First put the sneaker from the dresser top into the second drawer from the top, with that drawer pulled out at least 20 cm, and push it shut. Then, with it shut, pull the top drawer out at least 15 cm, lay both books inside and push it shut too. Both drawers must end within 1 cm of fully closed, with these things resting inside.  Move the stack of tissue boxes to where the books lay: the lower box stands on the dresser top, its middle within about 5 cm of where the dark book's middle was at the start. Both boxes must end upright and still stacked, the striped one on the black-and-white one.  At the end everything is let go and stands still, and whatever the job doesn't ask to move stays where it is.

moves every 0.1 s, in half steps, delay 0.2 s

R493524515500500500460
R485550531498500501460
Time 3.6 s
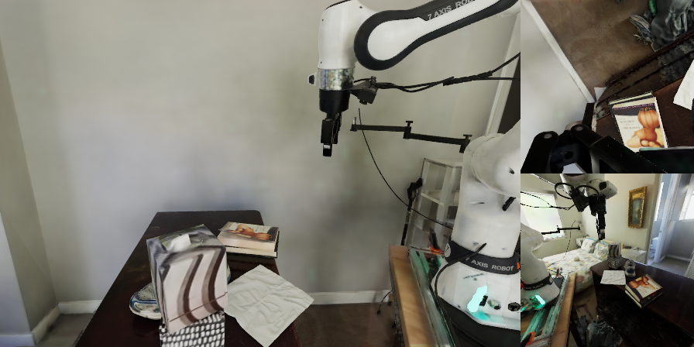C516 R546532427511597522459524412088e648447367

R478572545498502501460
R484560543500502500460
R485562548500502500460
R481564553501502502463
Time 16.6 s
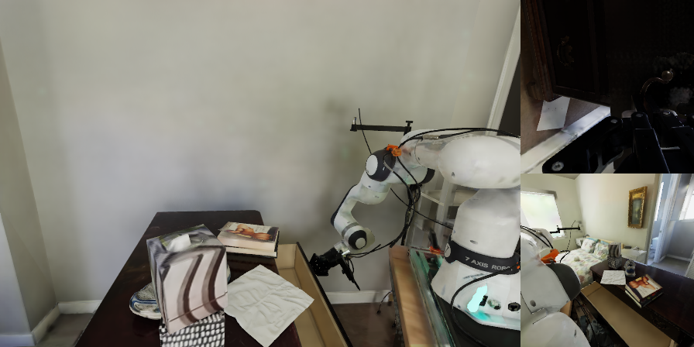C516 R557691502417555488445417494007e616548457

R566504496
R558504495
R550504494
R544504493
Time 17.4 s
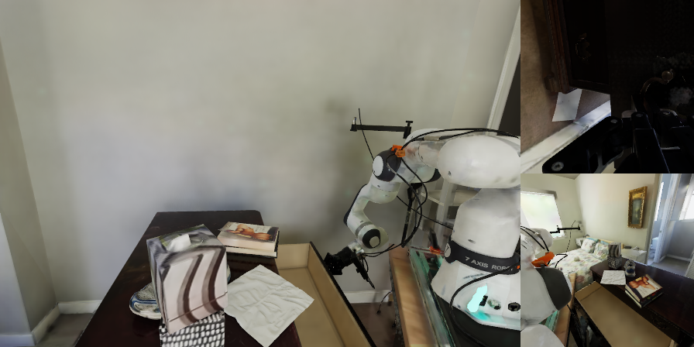C516 R572691504418556489444417494007e622547458

R536504491
R533504491
R527504490
R522504489
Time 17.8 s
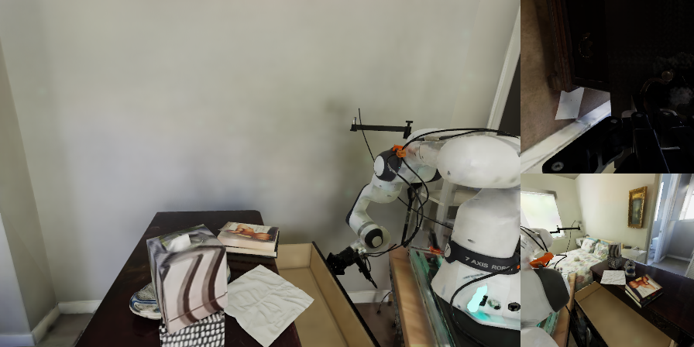C516 R575691505418557489444418494007e623547458

R516504488
R513504488
R513504488
R513504488
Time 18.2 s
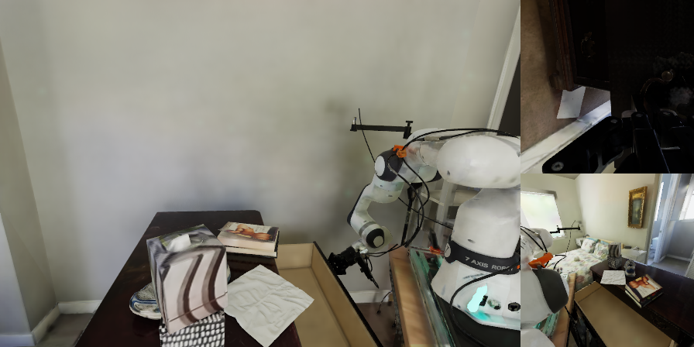C516 R577691505418557489443418494007e624547458

R513504488
R513504488
R522496489502502503540
R532490489502502503540
R557462493502502503540
R568432498504502505540
R550388498508500501530
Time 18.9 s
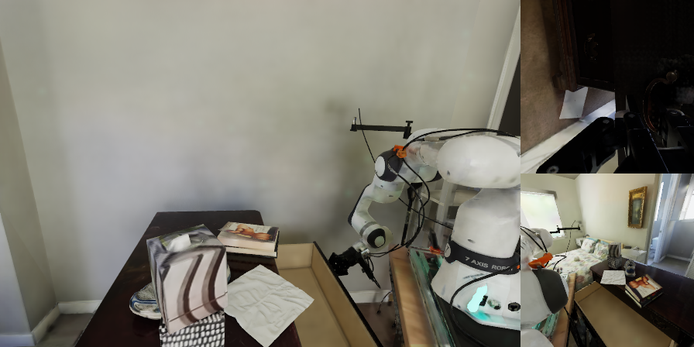C516 R580692504419558489442419494022e624546459

R524354495512496499520
R488326484515490494511
R475358476513492493500
R460356462513488488500
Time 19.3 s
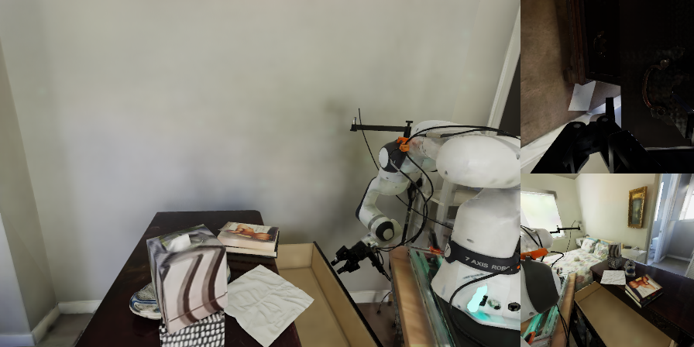C516 R590683507422562490439421491056e626536460

R451358446515486484500
R444348439519484482500
R453378445516490488500
R447374440516492488500
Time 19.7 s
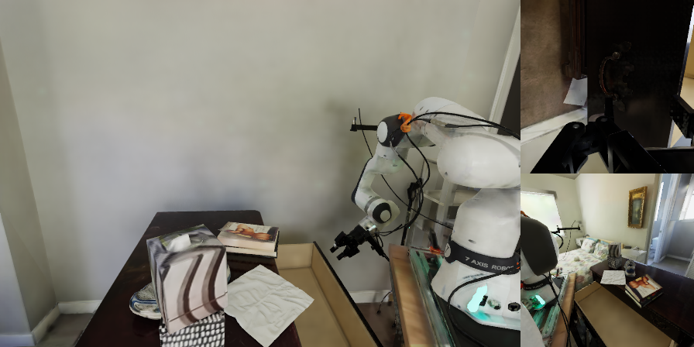C516 R587666506428569489433428482057e621515461

R442372433516492488500
R431366422518490487500
R440390435514494492500
R436386428516492491500
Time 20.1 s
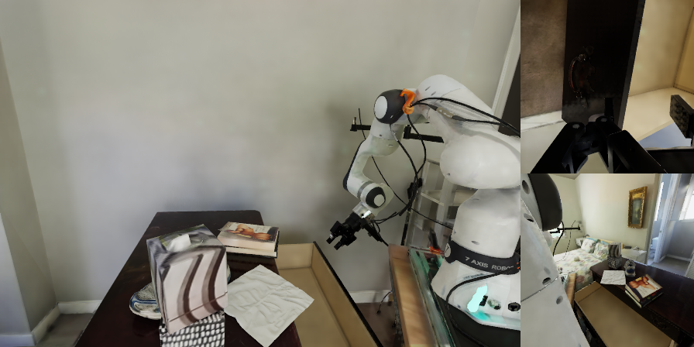C516 R580651502436576489428436472057e613496455

R434384422515492489500
R426376415516490488500
R417366409517490485500
R439394426513494491500
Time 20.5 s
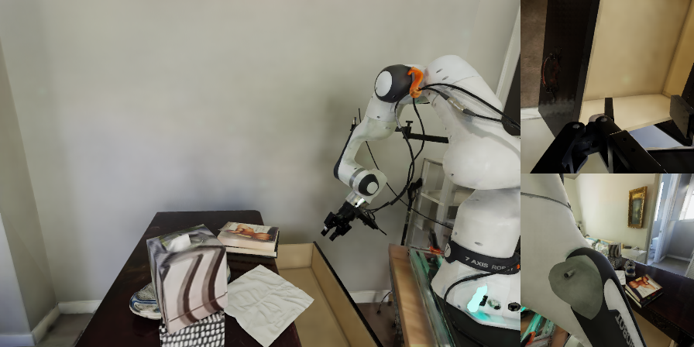C516 R571637495443582491425444464057e607481446

R441392422512496489500
R441394419512496489500
R434388412512494486500
R423388403514492485500
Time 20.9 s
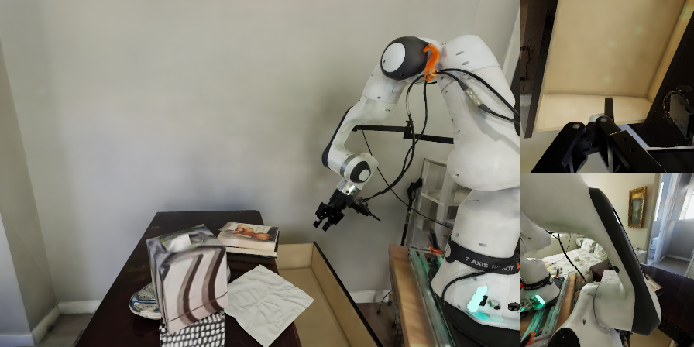C516 R560623488450586494424453456057e602467433

R418390396513490483500
R426406398511490485500
R438422404509492486500
R452438414509494489500
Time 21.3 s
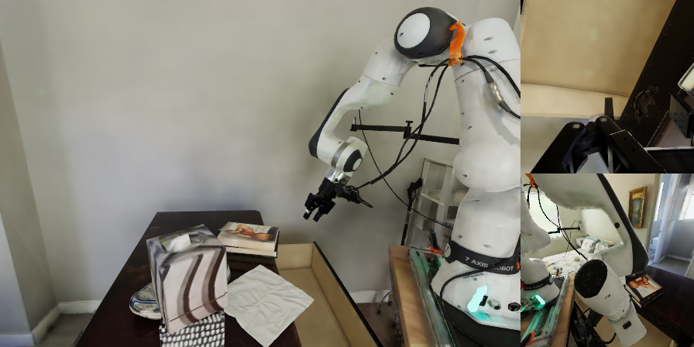C516 R547609478457590499422463449057e599458419

R457452417507494490500
R457458420507494490500
R455462421507494490500
R451466419506494491500
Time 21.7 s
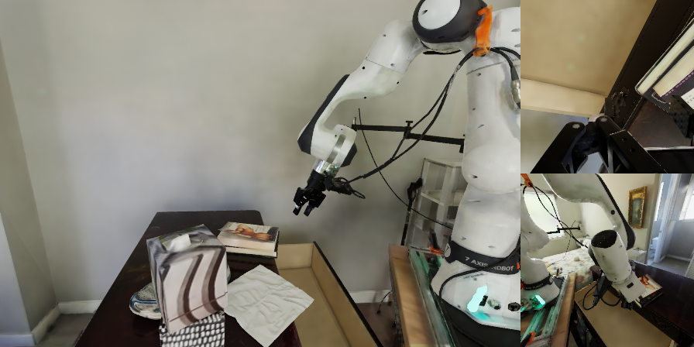C516 R536600468463593502422470444057e598452408

R447470417506494491500
R447474417506496491500
R447478417506496491500
R450482420506496491500
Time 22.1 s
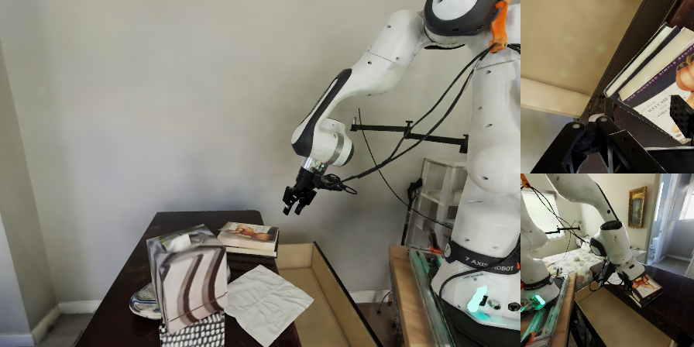C516 R523595458468595504423477440057e597451402

R452484424506496491500
R473488443503498493500
R472488444503498493500
R465486444503498493500
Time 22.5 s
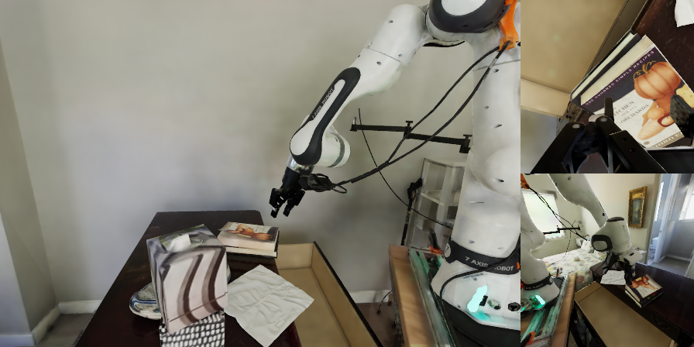C516 R514593448472596507424482437057e595450398

R453484438504498492500
R464486447501498494500
R460490445500498493500
R459492446499496488500
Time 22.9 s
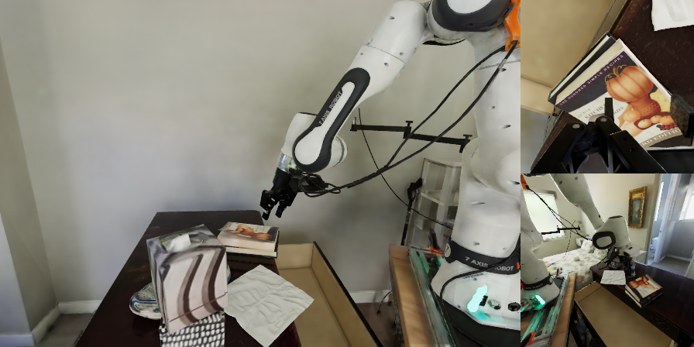C516 R505591440474596510425487435057e594450395

R449492440502496486500
R462498454501498487500
R458504452501498487500
R454508450501498487500
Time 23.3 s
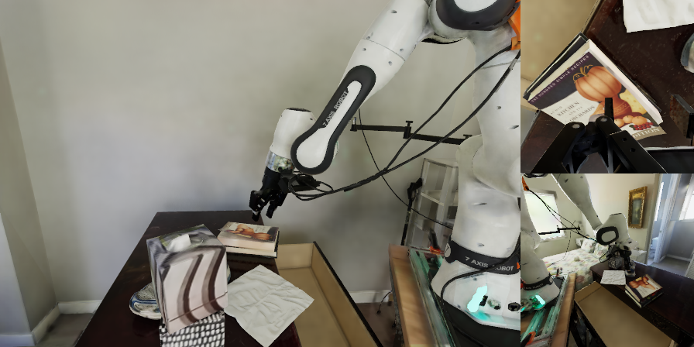C516 R497588432476596512426490433057e592451392

R445508444501498487500
R458508456499498488500
R456514456500498490500
R452518454500498490500
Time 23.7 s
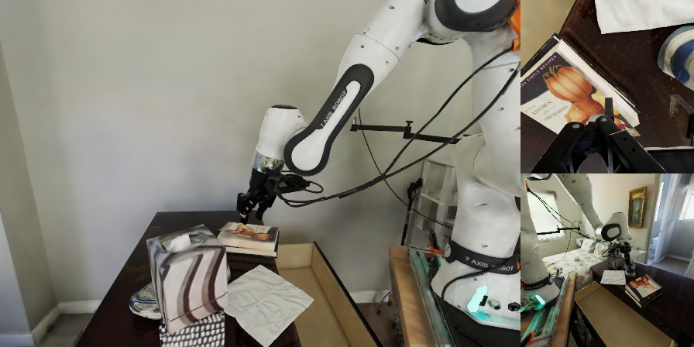C516 R490588426478597513427493432057e589452390

R448520449500500490500
R458520456500500490500
R462522461499500491500
R469522468499500491500
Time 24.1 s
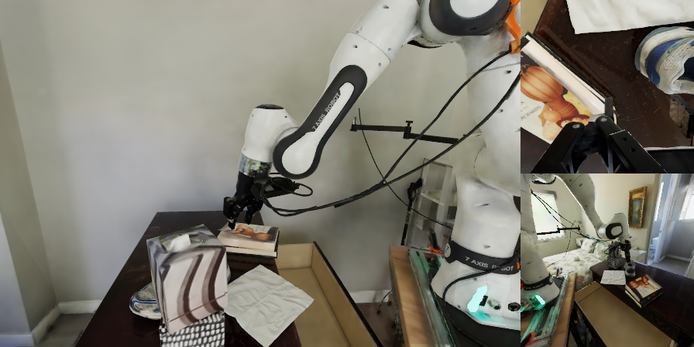C516 R482588419479597513428494431057e584454389

R475520472499500491500
R477520472499500491500
R483518473499502491500
R488516477497502492500
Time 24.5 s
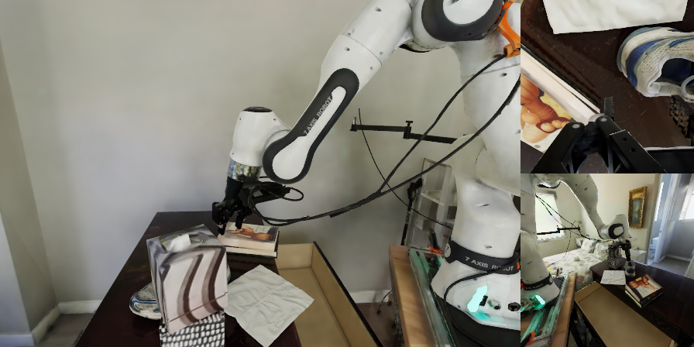C516 R475590414480597514428495431057e579457387

R492516479497500492500
R494514482497500492500
R495514479497500492500
R495514476497502492500
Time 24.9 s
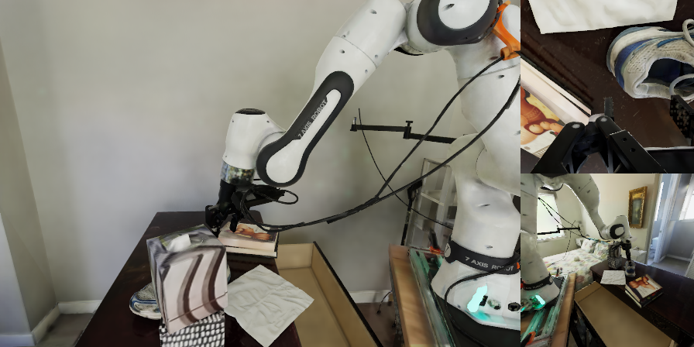C516 R472591412480597514428495431057e576459386

R499512478497502492500
R504512482497500492500
R508510487497500492500
R510510490497500492500
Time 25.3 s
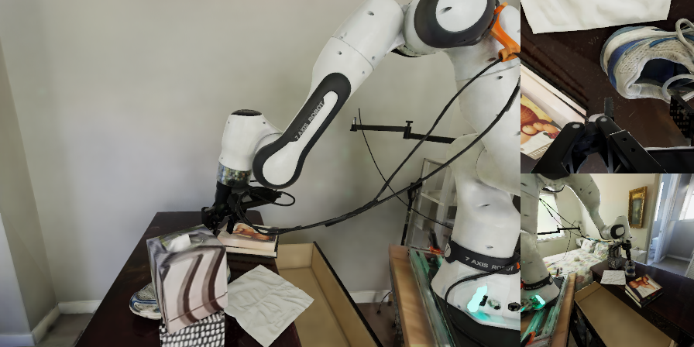C516 R470592410480597514427495431057e575460386

R510508490497500492500
R512508489497500492500
R507506490498500494500
R506504491
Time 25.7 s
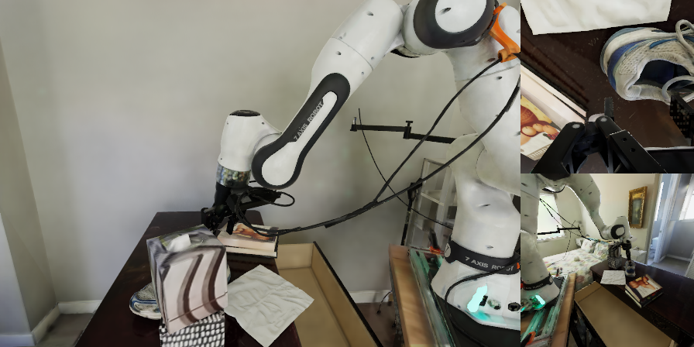C516 R470592410482597514427496431057e575460386

R504504495
hold
hold
hold
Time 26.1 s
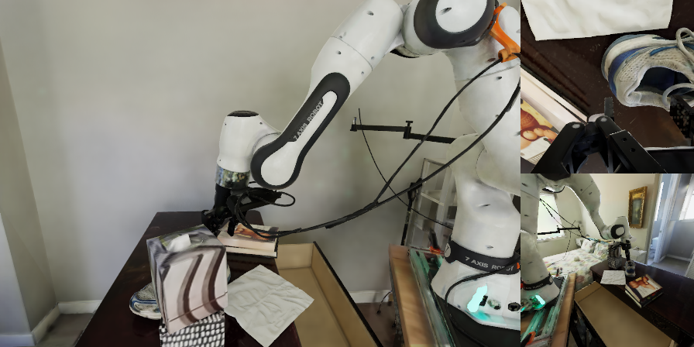C516 R471593409484598514428498431057e575460386

hold
hold
hold
hold
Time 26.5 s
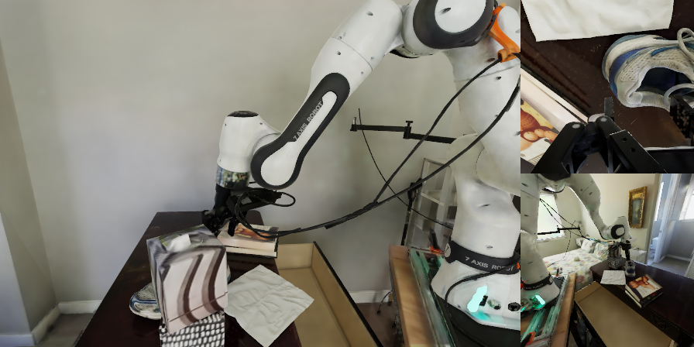C516 R471593409484598514427497431057e574460386

hold
R504522505498502501500
R508542511
R508544511498504501500
R501550509
R494548505
R490544503
